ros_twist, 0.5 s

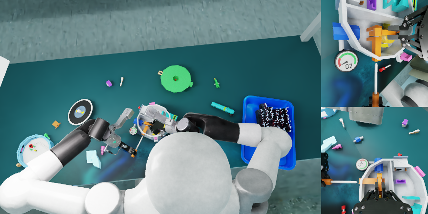R 355 82 127, 35 62 -70, 87 -49 0, 7. L 230 177 103, -24 -44 -87, -42 -76 50, 15. Camera 8 51 1260, 36 -2 -93, -9 -100 -1

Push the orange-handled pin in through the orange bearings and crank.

right_twist: {linear: {x: 0.002, y: 0.000, z: -0.015}, angular: {x: 0.00, y: 0.02, z: -0.02}}
right_gripper: {position: 0.000}
left_twist: {linear: {x: 0.000, y: 0.000, z: 0.000}, angular: {x: 0.00, y: 0.00, z: 0.00}}
left_gripper: {position: 0.000}
